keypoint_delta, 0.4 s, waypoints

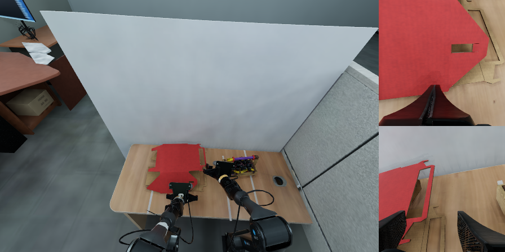R 155 802 446, -26 51 82, 93 35 8, 59. L -1 888 329, 19 76 62, 98 -17 -10, 0. Camera 924, 2 72 69, 100 -3 0

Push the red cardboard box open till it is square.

R509536495481422511442494503 L500500500
